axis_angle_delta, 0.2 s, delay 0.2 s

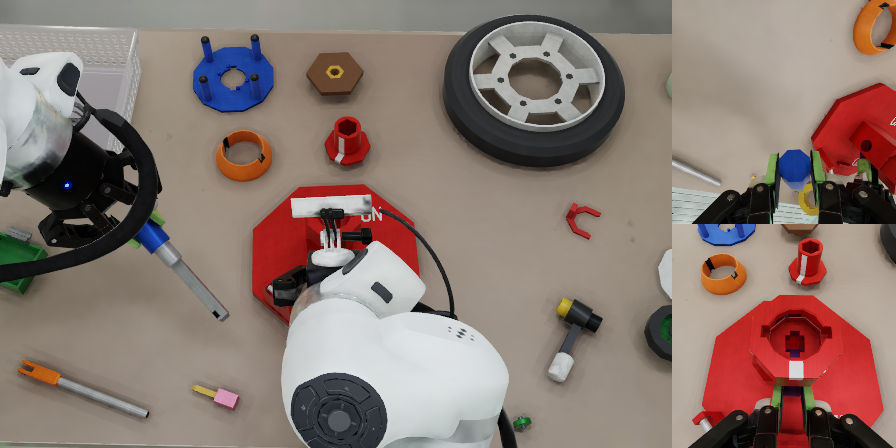R 364 6 59, 70 3 -71, 6 -100 1, 16. L 373 213 130, 4 -35 -94, 59 -74 31, 27. Camera -13 -8 861, 47 2 -88, 2 -100 -1

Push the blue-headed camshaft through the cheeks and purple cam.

right position: 0.0 0.0 0.0; rotation: 0.92 0.05 0.39 0.1; gripper: 0.0
left position: 0.2 -0.6 -1.2; rotation: -0.30 0.41 0.86 24.8; gripper: 0.0
